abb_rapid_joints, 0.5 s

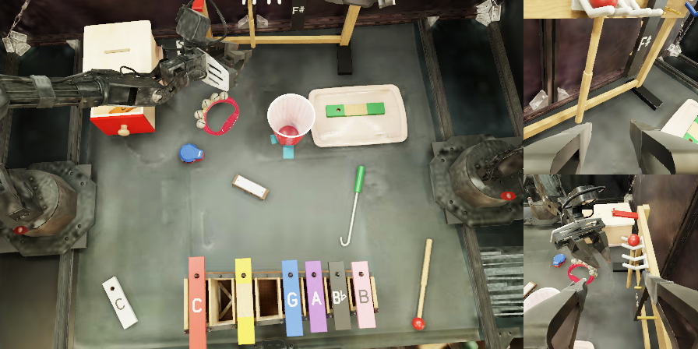R joints -66 -4 18 75 63 -96, 301 -134 300, 0 94 -35, 100 0 1, 60. L joints 28 9 36 -23 -25 1, 280 29 144, 58 -73 -37, -69 -68 26, 36. Camera -201 6 854, 28 0 -96, -6 -100 -1
T_ROB_R: MoveAbsJ [-66.3,-4.0,17.9,75.0,63.0,-96.4], vmax, fine, tool0;
T_ROB_R: g_MoveTo 59.6;
T_ROB_L: MoveAbsJ [28.4,8.6,35.9,-22.7,-24.9,0.9], vmax, fine, tool0;
T_ROB_L: g_MoveTo 35.7;

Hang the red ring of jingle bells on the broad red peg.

T_ROB_R: g_MoveTo 59.9;
T_ROB_L: MoveAbsJ [30.3,2.7,28.2,-7.8,11.1,-15.1], vmax, fine, tool0;
T_ROB_L: g_MoveTo 36.8;
